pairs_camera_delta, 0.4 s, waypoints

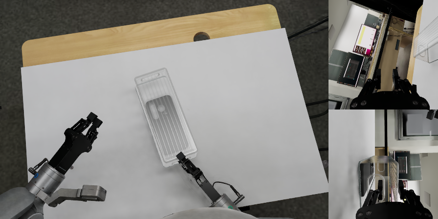R 46 130 1060, -64 -74 22, 0 -28 -96, 29. L -164 29 946, 58 -78 23, 27 45 85, 21. Camera 1124, 0 -28 -96

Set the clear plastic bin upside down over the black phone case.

R: position x=+1 y=+3 z=+10 rotation rx=-0.2 ry=-0.5 rz=+1.0 grip=-29 | L: rotation rx=-0.1 ry=+0.3 rz=-0.1 grip=+1
